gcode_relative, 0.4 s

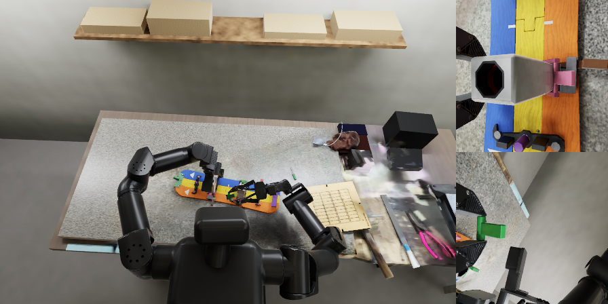R 349 -30 160, -18 97 -16, 87 24 44, 32. L 511 61 54, 24 -3 -97, 14 99 0, 43. Camera -151 -37 1344, 53 2 -85, 5 -100 0

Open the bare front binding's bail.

T1 G91 G1 X0.0 Y0.0 Z0.0 A0.0 B0.0 C0.0 S0.0
T2 G91 G1 X-5.4 Y3.2 Z0.6 A-0.1 B-1.0 C0.9 S0.0
